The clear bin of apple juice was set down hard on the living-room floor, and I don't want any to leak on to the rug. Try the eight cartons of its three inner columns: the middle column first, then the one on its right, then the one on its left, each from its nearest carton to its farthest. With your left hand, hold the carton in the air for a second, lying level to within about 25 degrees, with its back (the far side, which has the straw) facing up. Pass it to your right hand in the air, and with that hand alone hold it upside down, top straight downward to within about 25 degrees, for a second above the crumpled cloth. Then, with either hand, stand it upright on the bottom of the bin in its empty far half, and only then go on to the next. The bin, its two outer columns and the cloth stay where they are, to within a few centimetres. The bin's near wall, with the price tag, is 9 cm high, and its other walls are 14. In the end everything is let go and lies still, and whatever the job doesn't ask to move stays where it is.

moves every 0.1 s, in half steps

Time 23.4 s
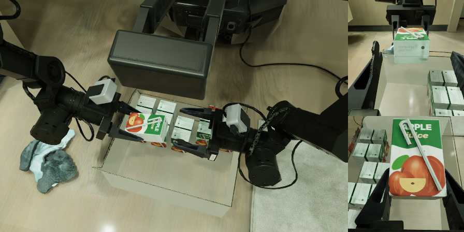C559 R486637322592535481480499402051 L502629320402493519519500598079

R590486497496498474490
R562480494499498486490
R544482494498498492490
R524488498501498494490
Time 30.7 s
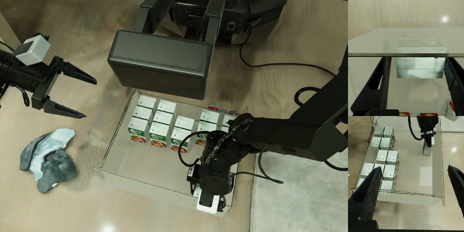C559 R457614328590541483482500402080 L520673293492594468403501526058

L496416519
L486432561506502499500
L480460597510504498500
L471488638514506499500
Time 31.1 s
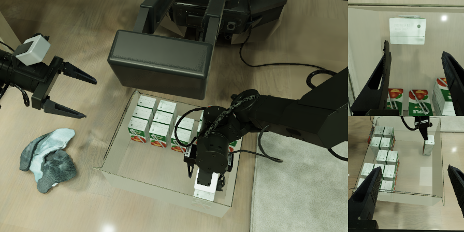C559 R457614328590541483482500402080 L518662300493595468403501524058

L469500657516506496500
L468504662516506496500
L468502660514508497500
L472504642514506497500
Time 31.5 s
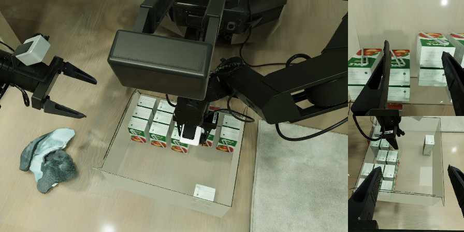C559 R457614328590541483482500402080 L512662332495597478403501525058

L474508632512506499500
L484512582508504498500
L492514545504504499500
L497510515
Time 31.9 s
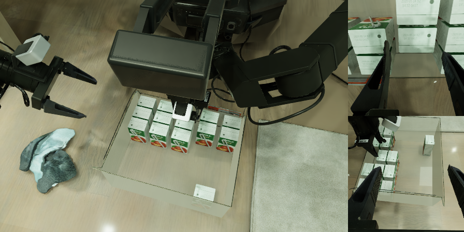C559 R457614328590541483482500402080 L509664347495598483404500528058

L499504502
hold
L501500504
L501500504
L501502504
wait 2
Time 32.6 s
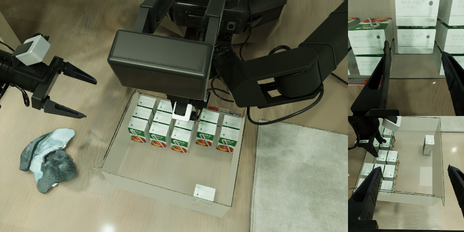C559 R457614328590541483482500402080 L508664347495598483404500527058

hold
hold
L498512500
L498522499
L497532497
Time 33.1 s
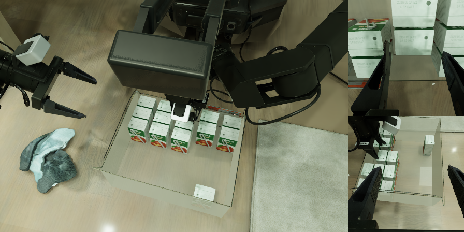C559 R457614328590541483482500402080 L508666348494598483404499528058

L501536494
L501534496
L501532496
L501532498
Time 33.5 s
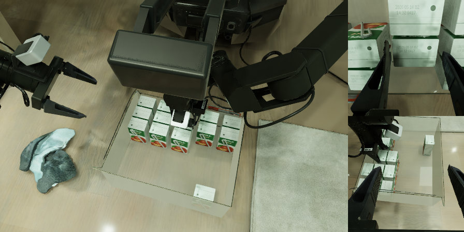C559 R457614328590541483482500402080 L507672347495598483404499527058

L501532496
L501528498
L501522498
L501512498
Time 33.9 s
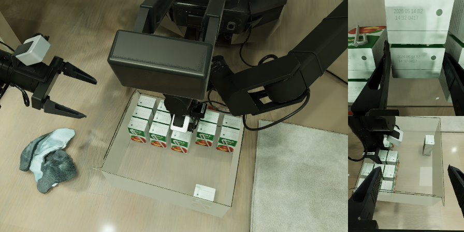C559 R457614328590541483482500402080 L508677347495598483404500527058

L500506498
hold
hold
L500502500500500500477
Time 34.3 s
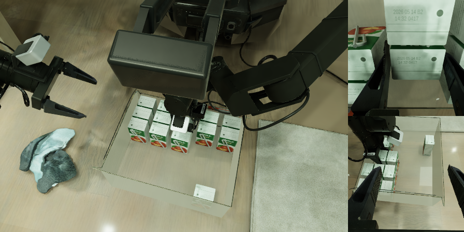C559 R457614328590541483482500402080 L508677346495598483404500527054

L500504500500500500477
L500494500500500500485
L500486500500500500485
L500450498500500500485
L501418498
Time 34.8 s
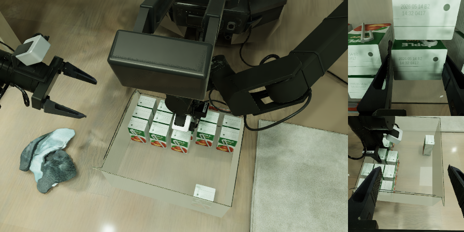C559 R457614328590541483482500402080 L510674347497599483404502529050

L490382494501502506490
L486368493501506512490
L490392482500524525490
L490420476500538537490
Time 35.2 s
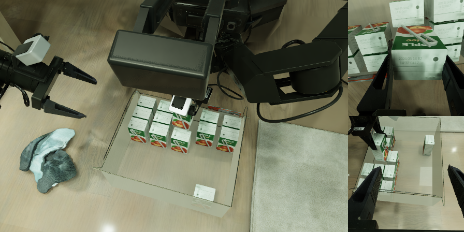C559 R457614328590541483482500402080 L507653345484598485409491540050

L496446464497546548490
L498458457494552553490
L502466454489550556490
L503468452484548555490
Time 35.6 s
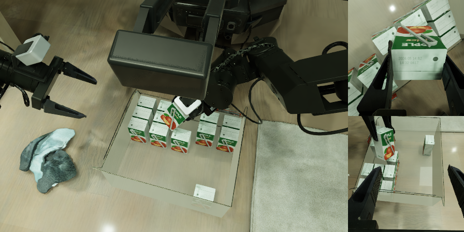C559 R457614328590541483482500402080 L504645339444582495441463572050

R512504497 L501468452478544556490
R522510497 L499466453477542559490
R544514496 L499466453471536560490
R563520495 L501468451469532561490
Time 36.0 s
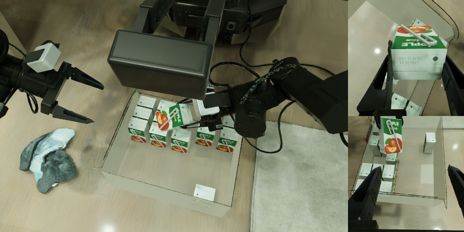C559 R462618326589543483481500402080 L504639332415552507484461591050

R574522493 L497468451466528564490
R579526494 L494468448464524564490
R577528496 L494470450462518565490
R575526497 L494472456463514562490
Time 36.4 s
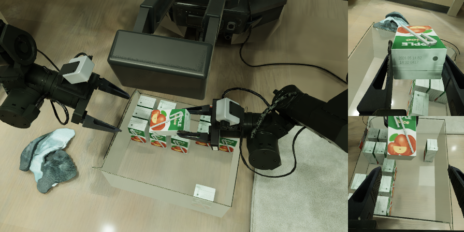C559 R476624324589543483481499402080 L503633324402511515513485598050

R557518497 L497482468474510545490
R541510499 L496486476483506531490
R520504497 L497488486490502517490
R510500500 L496490493496500507490
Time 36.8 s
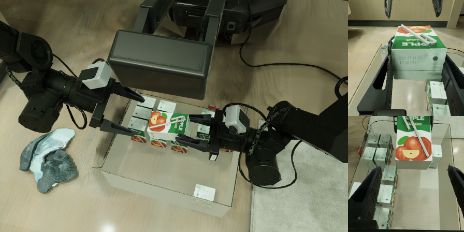C559 R482627324590541483482500402080 L502632320402496519519498598050

L498492499
L498492499
L498492499
L498490499
L498492499
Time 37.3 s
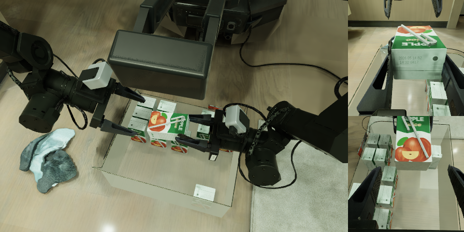C559 R482626324590541483482500402080 L502631320402495519519498598050

L500492498
L500494498
L500496498
hold
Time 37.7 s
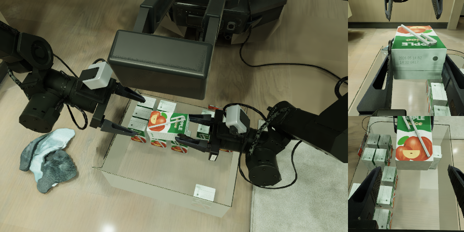C559 R482626324590541483482500402080 L502631320402495519519499598050

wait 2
R504502499
R510504498
R520510497
R530514495
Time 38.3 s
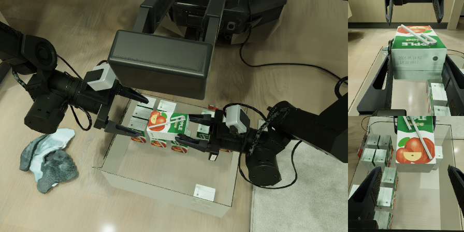C559 R485628324589541483482500402080 L502631320402494519519499598050

R539520493
R547522491
R543520492
R537516493
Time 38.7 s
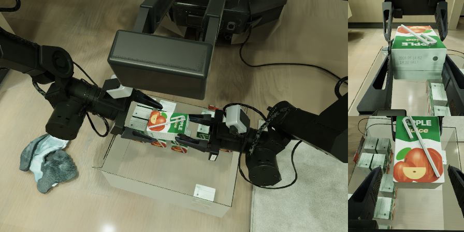C559 R493632322590541484482500402080 L502631320402494519519499598050

R525512494
R518508496
R510504498500502498460
R505502497498502499460
